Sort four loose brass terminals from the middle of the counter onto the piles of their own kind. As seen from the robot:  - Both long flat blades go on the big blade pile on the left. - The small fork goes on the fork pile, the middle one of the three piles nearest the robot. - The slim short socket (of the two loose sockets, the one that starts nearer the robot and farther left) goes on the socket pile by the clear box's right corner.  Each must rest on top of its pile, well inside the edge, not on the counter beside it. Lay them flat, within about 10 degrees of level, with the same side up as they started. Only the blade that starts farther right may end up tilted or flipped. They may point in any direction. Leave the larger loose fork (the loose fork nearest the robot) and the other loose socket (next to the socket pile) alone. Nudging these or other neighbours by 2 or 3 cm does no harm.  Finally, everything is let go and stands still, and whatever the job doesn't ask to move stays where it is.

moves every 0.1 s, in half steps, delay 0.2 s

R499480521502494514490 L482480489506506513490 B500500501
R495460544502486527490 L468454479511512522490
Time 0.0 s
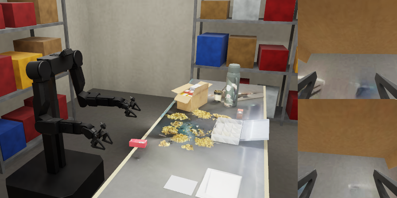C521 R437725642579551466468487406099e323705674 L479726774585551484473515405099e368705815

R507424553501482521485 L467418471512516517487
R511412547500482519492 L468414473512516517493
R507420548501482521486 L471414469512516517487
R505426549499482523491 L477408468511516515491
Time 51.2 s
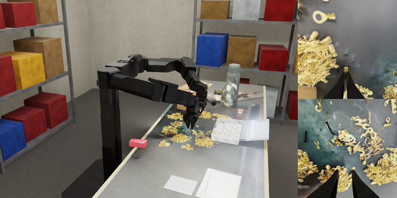C521 R560690634501600500584499445023e507605588 L586692694498600502455501411004e566615759

R475506546500480500500 L526484544497492499500
R482512537498482501500 L523484536497494497500
R480514538499482503500 L525484537499492496500
R486514525499488503500 L519484527499492498500
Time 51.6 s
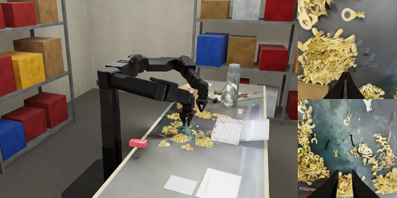C521 R555690644501600500591499459023e510606591 L589692704498600501459500409004e564615767

R490520513501492502500e505520502 L517490517499494496500
R496522506e504522500 L515494516
R496522506501498502500 L514498520499494498500
R503514501 L512502521500494500500
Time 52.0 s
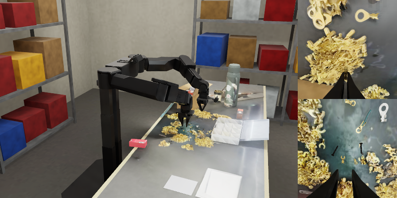C521 R553694647500600501594500465023e511607593 L591692707498600501461500408004e564615770

R504510500499498498500 L511500517
R503514503 L508504514
R503516503 L504510511
R503516501 L502514510
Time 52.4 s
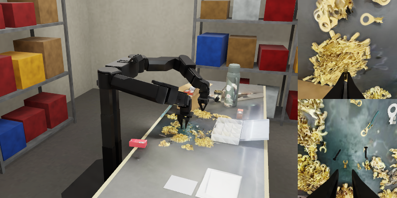C521 R553696647501600501594500466023e511610592 L593692708499600500462500407004e563615771

R503510501 L500510511
R504506499 L501504508
R506504498 L503500507
R506504498 L501500508
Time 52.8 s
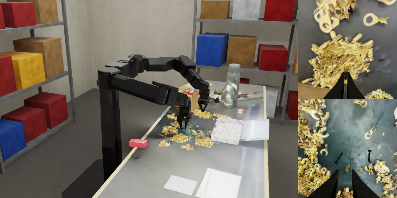C521 R552698648501600502594500467023e512611593 L593694708499600500463500407004e563616771

R506504498 L501500508
R506504498 L501500508
R506504498 L500500506
R506502498 L501500508
R504502499 L500500506
L500500506
L500500506
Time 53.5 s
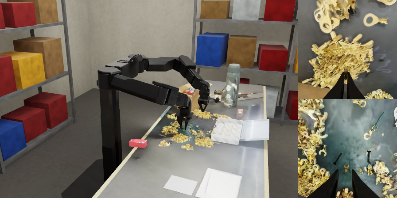C521 R553698648501600501594500467023e512611593 L593694709499600500463500407004e563616771

L500500506
L500500506
L500500506
hold
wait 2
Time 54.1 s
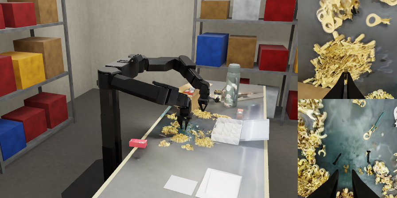C521 R553698648501600501594500467023e512611593 L593694709499600500463500407004e563615771

hold
R498502494 L505500502
R494504491 L511498506
R495510493 L509500507
R495514493 L507500508
R494516491 L503500503
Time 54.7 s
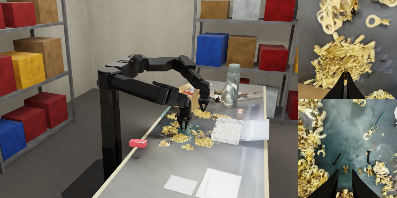C521 R553699648501600501595499467023e512611593 L594694710499600500463500407004e563615771

R496514489 L503498501
R495516487
R495516487499502503495e494520490 L503500501499498498514
R493516488499502503495e494520491 L503500501500498500510
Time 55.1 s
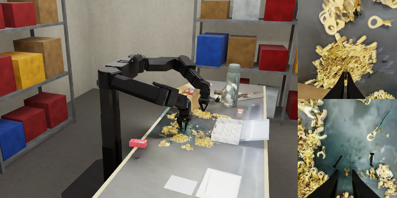C521 R552700648501600501595499468024e512613593 L594694710499600500463500407004e563615772

R494516491501504502495 L501498502500500500505
R497516486501504502495
R495514487501504502495
R497514486499506503495
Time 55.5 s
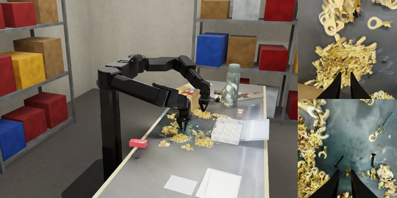C521 R552700648501600501595500470018e512614593 L594694710499600500463500407015e563615771

R499516486499506503495
R499514486500508500495
R500516485500508500495
R500516485499508503495
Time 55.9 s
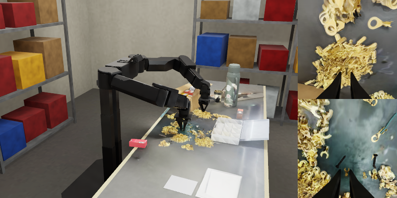C521 R551700648500600501596500471014e512614593 L594694710499600500463500407015e563615771

R500514485499506503495
R501512480498508501495e495510493
R501512480498510501495
R502512482498508501495
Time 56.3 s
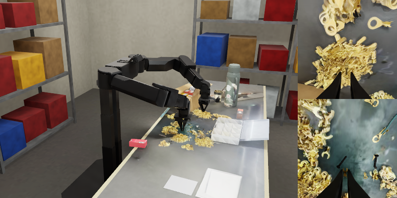C521 R551700649500600501596500471007e512614593 L594694710499600500463500407015e563615771

R500512483500508500495
R500512483500508500509
R500512483500508500500
R500512483500506500500
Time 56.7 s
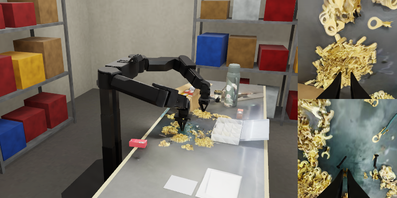C521 R551700649500600501596500471007e512614593 L594694710499600500463500407015e563615771

R500512483501506502500
R500512483500506500500
R500512483500506500500
R500512483498506501500
R500512483498506501500
R500512483500506500500
R500512483500506500500
R500512483498506501500
R500512483498506501500
R500512483500506500500
R500512483500506500500
R500498483498506501500 L500488500
R500486483498506501500 L500476500
R499462487500506500500 L504454499499500498515
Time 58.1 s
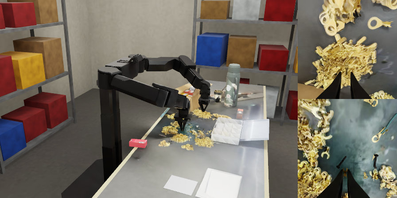C521 R551700649500600501596500471007e512614593 L594694710499600500463500407015e563615772

R498440494 L505434496499500498515
R495438521 L504434494499502496508
R485452555 L500444494
R474472560 L497462497
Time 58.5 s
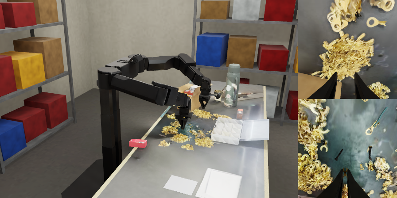C521 R553694647501600498594498465007e512611593 L595684710499600500464500407029e563611773

R472482576505494502500 L499478496
R474486575 L499490498e498476494
R476490565503494503500 L497496499e500474494
R473496558503494503500 L502492499
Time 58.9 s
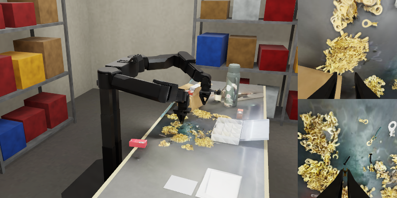C521 R550691656501600498593498464007e514609596 L595680710499600500464500407029e562607773

R478500547e518490529 L500494494
R475498546503494503500e516486530 L497496493
R479496528501494502500 L497496493
R486498518 L498496494
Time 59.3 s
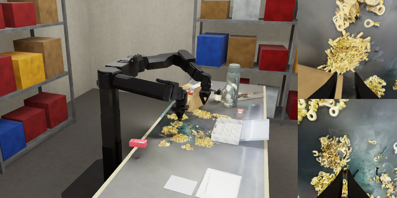C521 R548692667501600499594499466007e518610602 L595680711500600501465501407029e562605773

R486504514 L498496494
R485508517 L499494496e499482492
R483510517e508496516 L499494496e499480492
R485508512e507494512 L503492497
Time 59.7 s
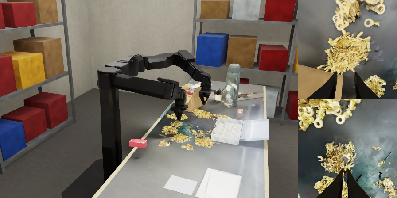C521 R547693670502600500594499465007e520609605 L594681711498600500465499406029e562605773

R489506504 L500496494
R493504503 L498498494
R493506503 L498498494
R493504503 L498498494
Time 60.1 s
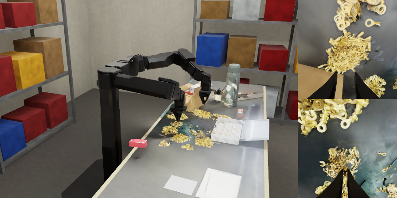C521 R546695671501600500594499466007e520610606 L595680712499600501465500406029e562603773

R493502503 L500498494
R493500503 L497498493
R493498503 L500498494
R493498503 L498498494
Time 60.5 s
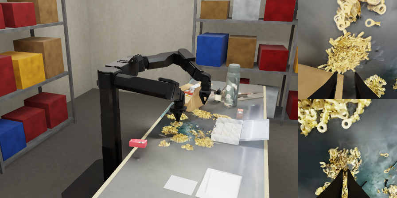C521 R546696671501600500594499466007e521610606 L595680712499600501465500406029e562603772

R493498503 L498498494
R493500503 L498498494
R494498502 L498498494
R496500501 L498498494
R496500501 L498498494
R496500501 L499498496
R496500501
R496498501
hold
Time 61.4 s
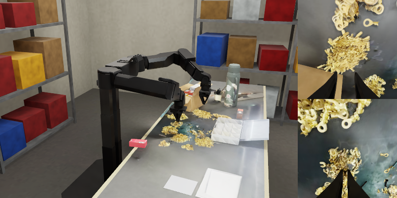C521 R546696671501600500594499466007e521610606 L595680711500600500464500407029e562603772

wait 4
R495502504
R493502505
R493502505
R493502505
R497504503
R497504503
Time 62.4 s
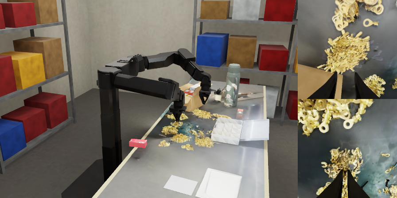C521 R546696671501600500594499466007e521610607 L595680711500600500464500407029e562603772

R497502503
R496502501
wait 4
R498502501498500501514
R498502501498500501510
R499500503500500500505
hold
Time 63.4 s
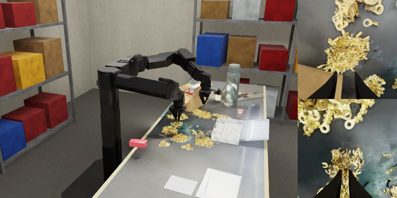C521 R545696672501600500594499466018e521610607 L595680711500600500464500407029e562603772

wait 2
R500490500
R502480499
R502464499500500500512
R506446500502500499512
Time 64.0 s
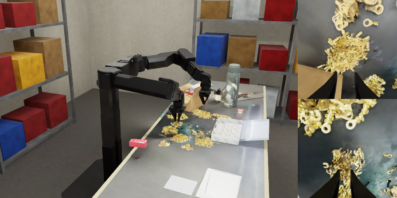C521 R544696672500600500594500467018e521609607 L595680711500600500464500407029e562603772

R510432498501500497508
R509430496
R507436497
R509440494
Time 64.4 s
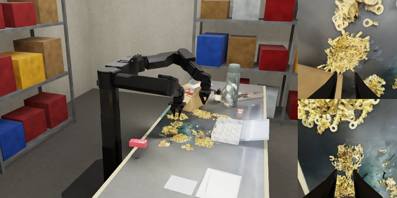C521 R544686673499600499595501468029e520604607 L595680711500600500464500407029e562603772

R507462491e487460494
R508480488e491472495
R505492485
R503496490
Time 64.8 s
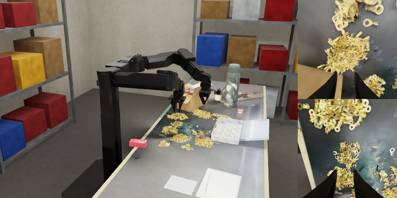C521 R544679674500600500595500468029e519599607 L595680711500600500464500407029e562603772

R503496490
R503496490
R503496490
R503496490
R503496490
R502496495
R503496497
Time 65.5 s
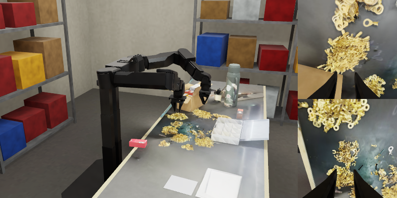C521 R545679673500600500595500468029e518598607 L595680711500600500464500407029e562603772

hold
hold
hold
hold
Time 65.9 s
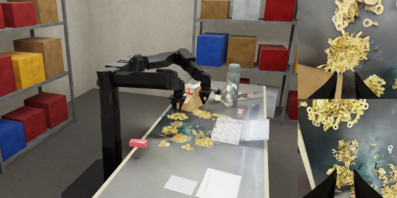C521 R545679673500600500595500467029e518597606 L595680711500600500464500407029e562603772

hold
hold
hold
hold
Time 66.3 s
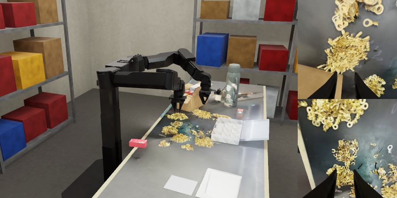C521 R545678672500600500595500467029e518597606 L595680711500600500464500407029e562603772

hold
hold
hold
hold
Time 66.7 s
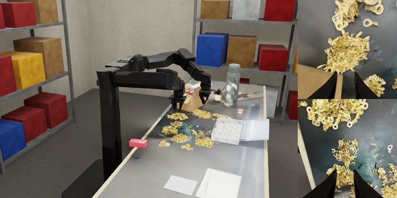C521 R545678672500600500594500467029e518597606 L595680711500600500464500407029e562603772

done
